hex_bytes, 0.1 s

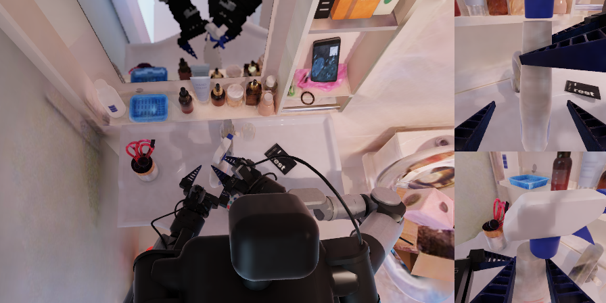R -28 1013 326, -77 24 59, 61 1 79, 40. L -41 1081 307, 41 13 90, 91 0 -41, 102. Camera 1214, 0 94 34, 100 0 0

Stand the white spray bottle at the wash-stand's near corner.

8047F5809800800800FFF80280281280080080007A
